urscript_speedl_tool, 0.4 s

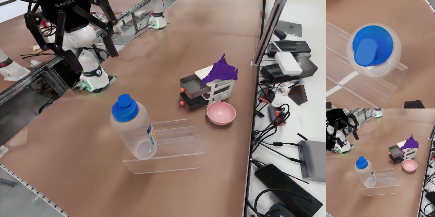R -168 164 293, 18 96 -24, -83 2 -55, 64. Camera 638, -9 75 65, 99 12 0

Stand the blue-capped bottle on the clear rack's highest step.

speedl(in_tool([0.003, 0.000, 0.006, 0.00, 0.01, -0.01]), a=5)
rq_move(0)
